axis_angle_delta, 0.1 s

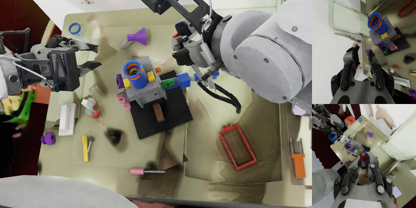R 390 -96 347, 42 64 -65, 76 -63 -13, 11. L 394 89 287, 50 -67 -54, -74 0 -68, 24. Camera 105 -205 847, 31 25 -92, 11 -97 -23

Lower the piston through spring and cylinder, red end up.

right position: -0.3 1.1 2.7; rotation: 0.57 -0.72 0.41 6.3; gripper: 0.0
left rotation: 0.18 0.93 -0.33 0.1; gripper: 2.5
